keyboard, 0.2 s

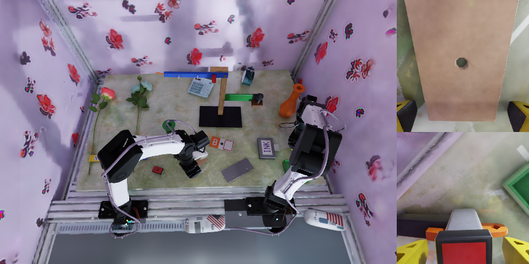R 440 866 455, 28 96 -6, -61 12 -78, 63. L -69 930 367, -1 100 0, 58 0 -82, 79. Camera 942, -2 86 51, 100 2 0

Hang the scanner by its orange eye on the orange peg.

R> d1 x1
